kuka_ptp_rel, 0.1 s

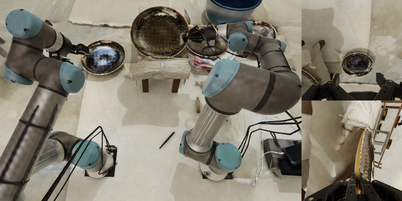R joints 67 -81 101 -97 -23 -34, 614 -147 321, 27 89 -37, -21 43 88, 9. L joints 72 -127 112 -104 -82 -17, 374 358 424, 50 -2 -87, 0 100 -3, 88. Camera -175 19 986, 50 2 -87, 2 -100 -1

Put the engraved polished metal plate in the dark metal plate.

R: PTP_REL {A1 0.00, A2 -0.25, A3 -0.56, A4 0.75, A5 0.02, A6 0.04}
R: GRIP(0.0)
